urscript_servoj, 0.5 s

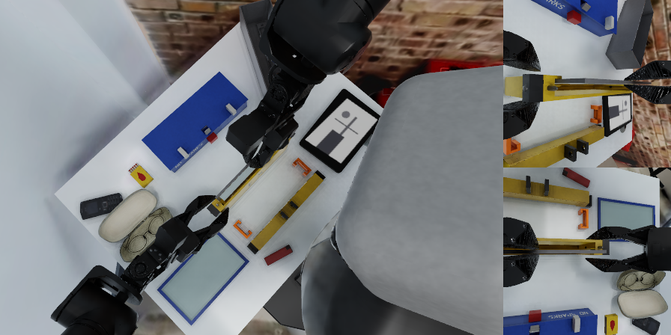R joints 73 -140 -64 -131 -84 43 2, 286 -6 163, -1 44 -90, 100 1 -1, 5. L joints 79 125 18 -106 49 -30 -13, 280 113 76, 0 -83 -56, -100 0 0, 36. Camera 183 100 854, 13 -14 -98, -72 -69 0
servoj([1.2803, -2.4349, -1.1183, -2.2946, -1.4692, 0.7558, 0.0290]) # right
rq_move(241) # right
servoj([1.3865, 2.1772, 0.3224, -1.8473, 0.8527, -0.5293, -0.2270]) # left
rq_move(155) # left

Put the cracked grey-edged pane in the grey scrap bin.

servoj([1.1029, -2.3929, -1.2291, -2.3377, -1.6440, 0.8429, 0.0932]) # right
rq_move(255) # right
